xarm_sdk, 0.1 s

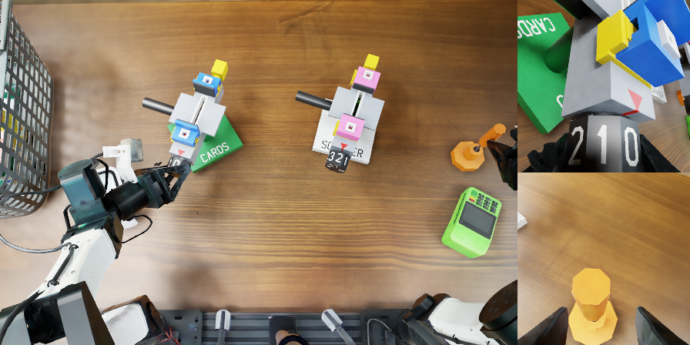R 331 -417 145, 75 24 -62, 38 -92 12, 46. L 294 199 99, 63 -67 -40, -23 -65 73, 40. Camera 30 32 906, 30 1 -95, 0 -100 -1
right.set_servo_cartesian([330.5, -417.1, 145.3, 169.2, -51.1, 31.3])
right.set_gripper_position(382)
left.set_servo_cartesian([294.4, 198.9, 99.1, 118.6, -34.1, 26.4])
left.set_gripper_position(330)

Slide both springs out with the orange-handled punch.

right.set_servo_cartesian([334.4, -408.9, 125.7, 174.3, -50.0, 25.5])
right.set_gripper_position(392)
left.set_servo_cartesian([294.4, 198.8, 99.1, 118.5, -34.1, 26.4])
left.set_gripper_position(200)
